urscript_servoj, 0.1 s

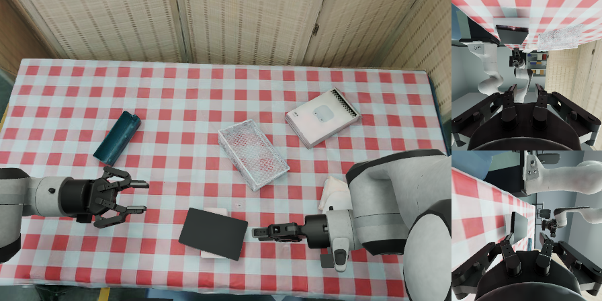R joints 11 11 -24 -165 75 101 49, 243 -91 113, -5 96 -29, -1 29 96, 61. L joints 37 12 -3 -152 -58 82 -59, 303 183 209, 2 -100 0, 100 2 -1, 43. Camera 145 -18 869, 38 2 -92, 3 -100 -1
servoj([0.1944, 0.1957, -0.4137, -2.8714, 1.3005, 1.7689, 0.8571]) # right
rq_move(72) # right
servoj([0.6480, 0.2154, -0.0570, -2.6461, -1.0132, 1.4322, -1.0381]) # left
rq_move(127) # left

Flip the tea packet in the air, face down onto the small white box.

servoj([0.1843, 0.0800, -0.4436, -2.9201, 1.2601, 1.8085, 0.9227]) # right
rq_move(71) # right
rq_move(126) # left
